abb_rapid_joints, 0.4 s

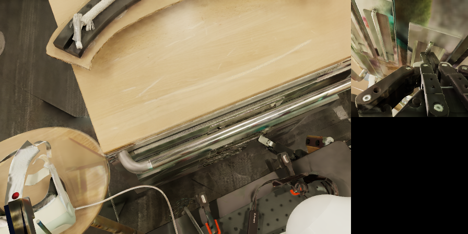R joints -70 94 -1 -96 68 76 66, 304 -115 -271, 75 60 28, 35 0 -94, 6. Camera 149 226 798, 28 -12 -95, -39 -92 0
MoveAbsJ [-69.9,93.8,-0.9,-95.9,68.4,76.4,65.9], vmax, fine, tool0;
g_MoveTo 6.4;

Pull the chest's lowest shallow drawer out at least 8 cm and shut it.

MoveAbsJ [-68.2,91.8,0.5,-97.4,71.1,79.2,68.8], vmax, fine, tool0;
g_MoveTo 0.0;
